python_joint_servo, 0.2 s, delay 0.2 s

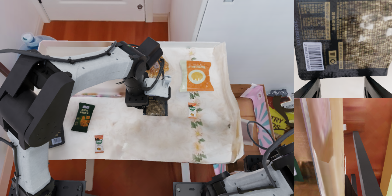R joints -67 98 20 -11 -2 23, 72 -382 -89, 4 1 -100, -100 0 -4, 4. L joints -39 117 80 -48 5 52, 295 -28 14, 1 -12 -99, -100 2 -1, 50. Camera -24 -51 707, 42 1 -91, 1 -100 0
right.servo_j([-1.171, 1.713, 0.349, -0.200, -0.043, 0.400])
right.gripper.move(0.004)
left.servo_j([-0.682, 2.047, 1.392, -0.835, 0.094, 0.904])
left.gripper.move(0.050)

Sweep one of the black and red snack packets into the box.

right.gripper.move(0.000)
left.servo_j([-0.766, 2.161, 1.556, -0.853, 0.203, 1.019])
left.gripper.move(0.049)
